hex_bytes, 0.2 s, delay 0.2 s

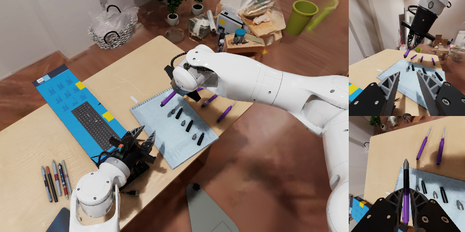R 7 633 496, -17 89 43, 71 42 -57, 14. L -83 632 335, 42 28 87, 90 0 -44, 36. Camera 763, 0 85 53, 100 0 0

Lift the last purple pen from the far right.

5EF7F87518507C86FDFFF800800800800800800905
